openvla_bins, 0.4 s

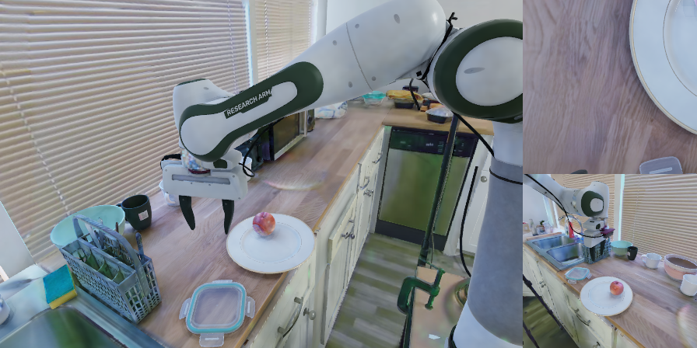R -129 127 704, 3 92 39, 97 7 -23, 86. Camera 813, -5 -89 -46

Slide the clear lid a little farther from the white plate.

128 128 128 128 128 128 255
